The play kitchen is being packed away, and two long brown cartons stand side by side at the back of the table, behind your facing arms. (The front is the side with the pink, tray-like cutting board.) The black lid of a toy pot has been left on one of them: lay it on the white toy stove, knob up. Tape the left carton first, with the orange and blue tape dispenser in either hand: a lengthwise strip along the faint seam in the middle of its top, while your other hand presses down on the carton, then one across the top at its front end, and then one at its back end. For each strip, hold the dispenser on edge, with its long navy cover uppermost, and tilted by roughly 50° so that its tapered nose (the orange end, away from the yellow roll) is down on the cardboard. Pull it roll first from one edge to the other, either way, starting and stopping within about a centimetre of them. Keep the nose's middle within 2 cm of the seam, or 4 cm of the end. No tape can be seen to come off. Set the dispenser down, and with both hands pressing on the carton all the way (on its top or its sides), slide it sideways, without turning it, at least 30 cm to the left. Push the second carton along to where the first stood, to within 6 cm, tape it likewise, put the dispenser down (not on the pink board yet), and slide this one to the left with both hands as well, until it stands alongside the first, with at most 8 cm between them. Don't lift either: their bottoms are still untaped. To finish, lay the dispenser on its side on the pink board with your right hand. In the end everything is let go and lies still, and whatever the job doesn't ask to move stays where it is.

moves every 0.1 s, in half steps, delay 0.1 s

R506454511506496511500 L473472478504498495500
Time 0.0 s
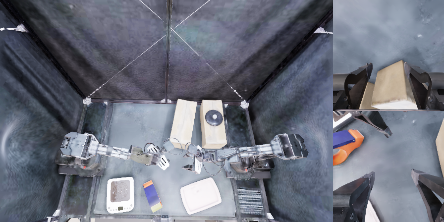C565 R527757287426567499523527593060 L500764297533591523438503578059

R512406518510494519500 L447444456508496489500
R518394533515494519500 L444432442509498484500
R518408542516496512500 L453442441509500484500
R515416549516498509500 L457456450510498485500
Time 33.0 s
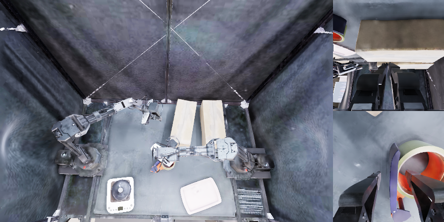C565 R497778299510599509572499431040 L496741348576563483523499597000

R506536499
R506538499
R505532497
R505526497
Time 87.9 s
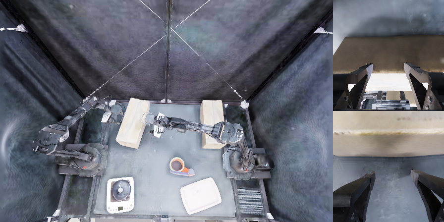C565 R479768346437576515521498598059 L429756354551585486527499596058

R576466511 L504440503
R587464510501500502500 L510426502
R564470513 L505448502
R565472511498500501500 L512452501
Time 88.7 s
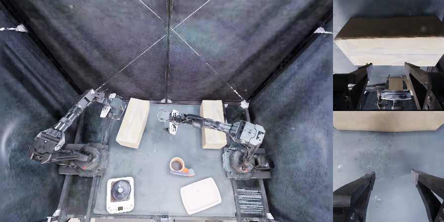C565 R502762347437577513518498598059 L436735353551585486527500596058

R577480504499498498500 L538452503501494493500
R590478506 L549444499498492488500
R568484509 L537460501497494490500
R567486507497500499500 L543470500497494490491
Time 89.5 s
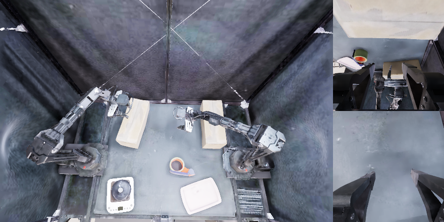C565 R524756349438578512515497599059 L453722349561578488522498598050

R577492500496498497500 L561496504498492488490
R590488502 L577494500497492486494
R568494504496500497500 L556498502498494492500
R567496503 L556504502498492492490
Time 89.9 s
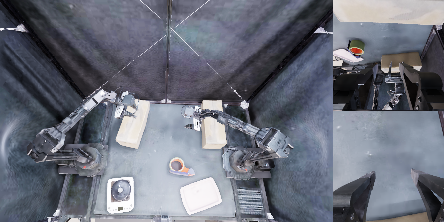C565 R536753350438578511514497599059 L464721348567573489519497598040

R574496499496496497500 L564512504497490490490
R589494500 L577516500497490486494
R566498501 L555514500497494490500
R564498497496500497500 L550526500495492491490
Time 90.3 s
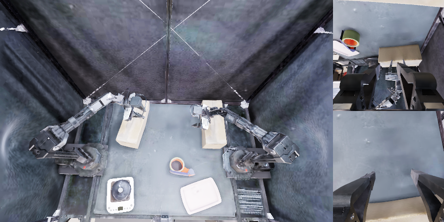C565 R548751351439579510512497599059 L476721346573568491516496599030

R572498495 L556534502495490491490
R589496500496498497500 L569540497494490489494
R565500499 L549532499496494493500
R564502497495500498500 L546538501496494493489
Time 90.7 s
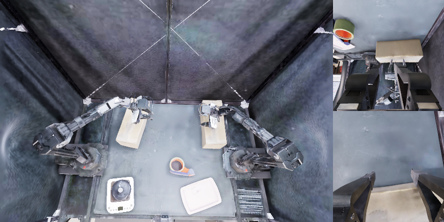C565 R559749351439579509511497599059 L486725344578563492513498599020

R571502494494496497500 L549546503497492490490
R587498497494498497500 L559556500497492490494
R563502496 L541544501497494495500
R562502494 L532550501496492493490
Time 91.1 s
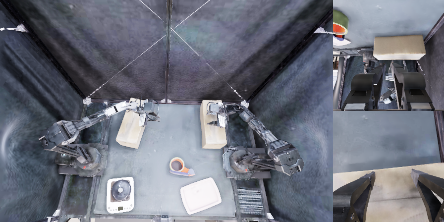C565 R571747352440580508509497600059 L496731343582557493510498599010

R569504493495496498500 L531564504497492490490
R587504497495498498500 L536576503496490488500
R562504496493500499500 L524558503494492494500
R559502496496498500500 L507536505495494498500
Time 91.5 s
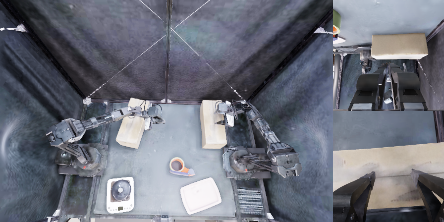C565 R583747352441581506508498600059 L502740342586551495507497600000

R567504494496496500500 L498518508496496502500
R579500499496498500500 L495514507
R559500500 L492514506
R547508500 L493514508
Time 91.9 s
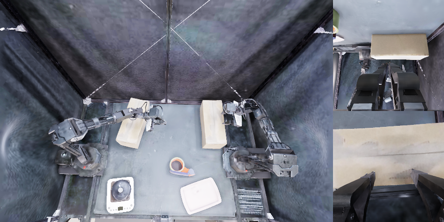C565 R594746352442581505506498600059 L503740342586550495507498600000

R540512499494498501500 L495512507
R540512499 L495506507
R535512497 L496504505
R529510498496500502500 L496502505
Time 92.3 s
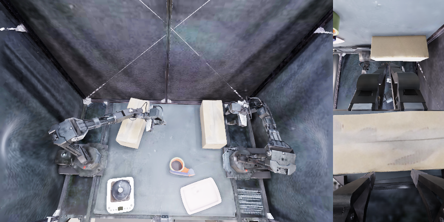C565 R600748352442581504504498600059 L502742342586551495506498600000

R524510498 L497500504
R520508499
R517508498
R517506498495498503500
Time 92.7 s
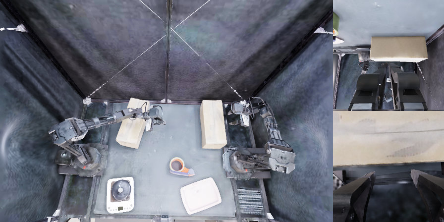C565 R603749352442582504504498600059 L502742343586551496506499600000

R519508497
R512506498
R508504498
R503502496
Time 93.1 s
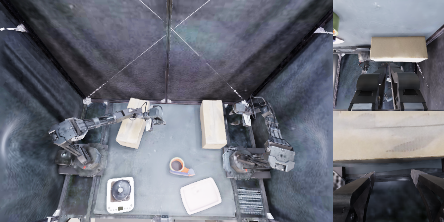C565 R605749352443582503503498600059 L502742343586551496506499600000

R503502496
R503504496
R503504496
hold
hold
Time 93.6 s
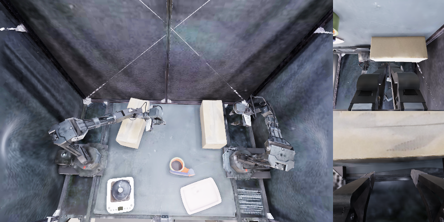C565 R606749352442581502503500600059 L502742343586551496506499600000

hold
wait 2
R500530500
R500560500
R501554497
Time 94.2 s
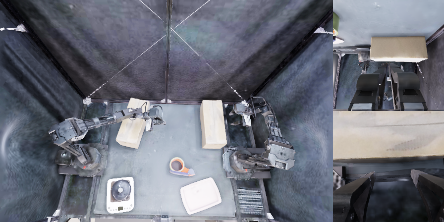C565 R606753352441581502503499600059 L502742343586551496506499600000

R497560495
R492572493
R492556493
R478556493
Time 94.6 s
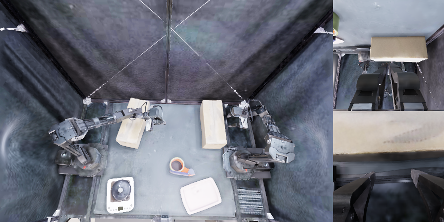C565 R606763353441581503504499600059 L502742343586551496506499600000

R464564492
R470548491
R475524491
R476510490
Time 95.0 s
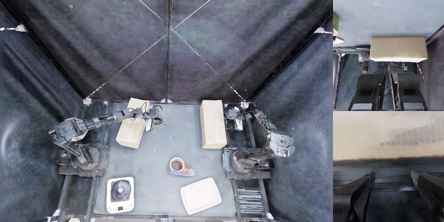C565 R602770353441581503504499600059 L502742343586551496506499600000

R469508489
R466506487
R458504486497502499500
R451502485
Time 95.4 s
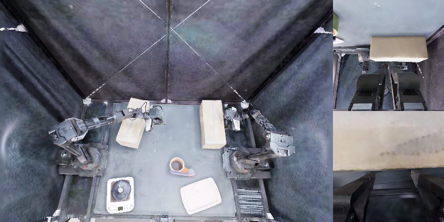C565 R597771353441581503504500600059 L502742343586551496506499600000

R435502485499502498500
R426500485500504500500
R421500483
R422500485500504500500
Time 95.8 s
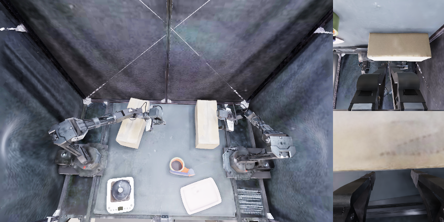C565 R586771352442581504507500600059 L502742343586551496506499600000

R422500485500504500500
R422500485500504500500
R424500484500506500500
R423500487
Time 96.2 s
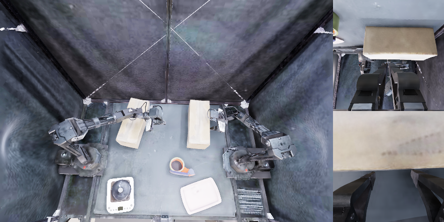C565 R572772351442582506510500599059 L502742343586551496506499600000

R424500489502504499500
R423500491502504499500
R421498492502504499500
R419496493503504501500
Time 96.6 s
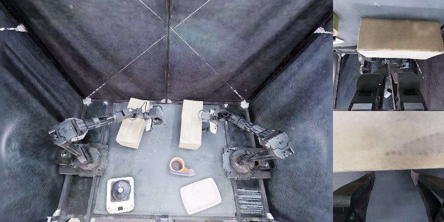C565 R559772349443582508514500599059 L502742343586551496506499600000

R429496495
R442496497
R459498499
R466496500
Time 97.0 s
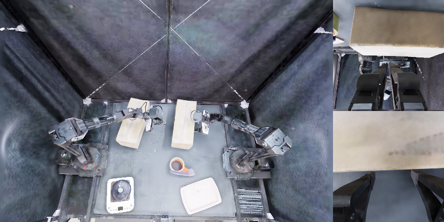C565 R549772349443582509515500599059 L502742343586551496506499600000

R479496500
R484494500
R490494498
R493494499
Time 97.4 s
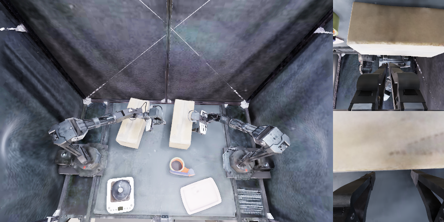C565 R547772349444582509515500599059 L502742343586551496506499600000

R513490500
R533484498
R533456469501502493500
R523432438499502485500
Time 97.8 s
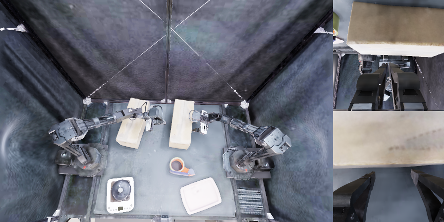C565 R551770348445583509517500599059 L502742343586551496506499600000

R502422406500496479500
R491424398502492478500
R481434413506492481494
R477446424506492486494
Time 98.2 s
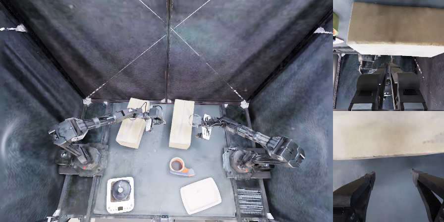C565 R550758332456590506518502598057 L502742343586551496506499600000

R476452434505494488500
R472458435505496488500
R467460434505496488500
R464464433503494489500
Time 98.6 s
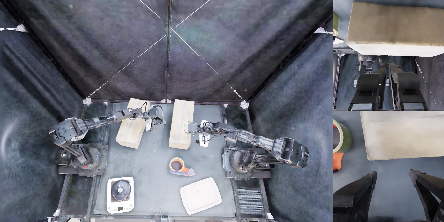C565 R546751320465593506517500599054 L502742343586551496506499600000

R461468432503496489494
R460476433502498487494
R457478432502496487500
R457484432501496488500
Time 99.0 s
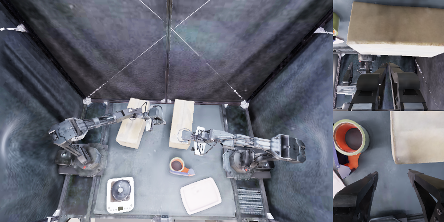C565 R540748308473596506516499599049 L502742343586551496506499600000

R454488431501496488500
R452490432502498490500
R452498432502498490494
R452504432502498490494
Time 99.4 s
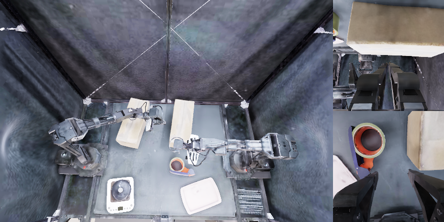C565 R532747296482598505516498599046 L502742343586551496506499600000

R452508435502498490500
R454518439502498490500
R455528442500498491500
R458530447501498493500
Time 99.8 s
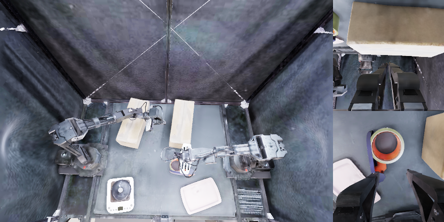C565 R525752285491599504515497599044 L502742343586551496506499600000

R469516464
R479518477501498497495
R484522483499498498495
R486524487501500497500
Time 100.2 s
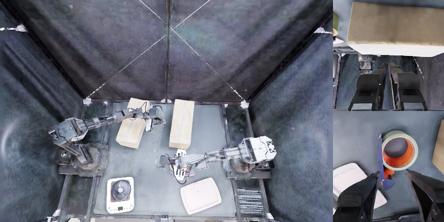C565 R522758281496600503515497599040 L502742343586551496506499600000

R487518489
R489512488501498502500
R489506488
R488504490501498502500
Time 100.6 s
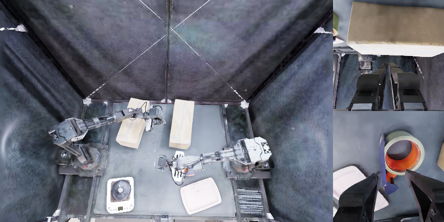C565 R521762280499600503515497599039 L502742343586551496506499600000

R488504490
R489504492
R491502491501498502500
R492498493
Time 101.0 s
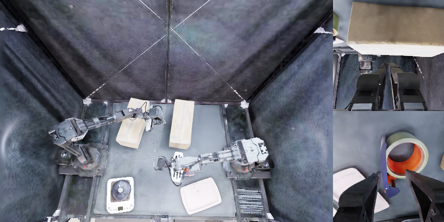C565 R520765279501600503515497599039 L502742343586551496506499600000

R492492493
R493490495
R493488495501498506500
R493488495501498506500
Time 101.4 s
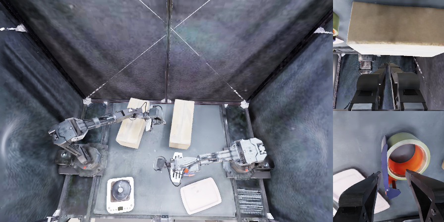C565 R520766279501600503515497599039 L502742343586551496506499600000

R494488497501498506500
R495488496
R496488497
R498488501
R498492501
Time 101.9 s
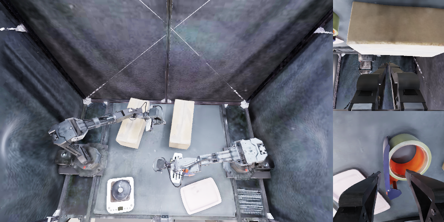C565 R520765278500600503514497599039 L502742343586551496506499600000

R498496501
hold
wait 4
R502528492500498500500
R503554485
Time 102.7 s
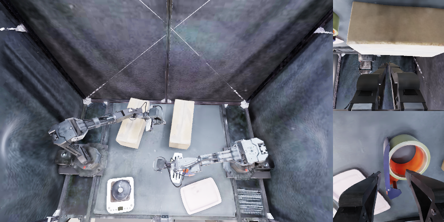C565 R519765278498600503514497599039 L502742343586551496506499600000

R508562485501496497500
R510568488502494495500
R509566495502496495500
R511562499501498493500
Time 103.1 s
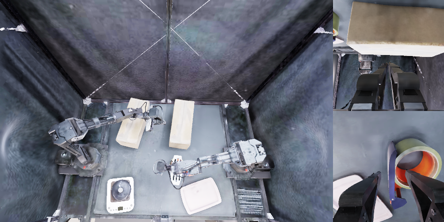C565 R519772276496600503512498599039 L502742343586551496506499600000

R511552499501498493500
R512548501501498493500
R510542502
R512534501
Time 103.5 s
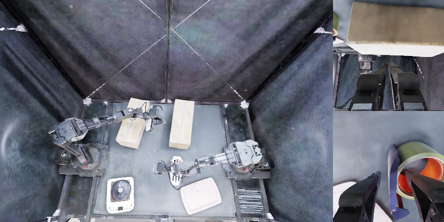C565 R518778276496600503512498599039 L502742343586551496506499600000

R513532500
R512532501
R513536502
R512536501
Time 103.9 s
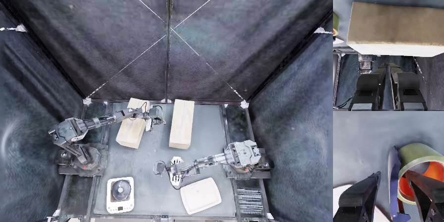C565 R518780276496600503512498599039 L502742343586551496506499600000

R512530501
R512524501
R513522502
R512520501
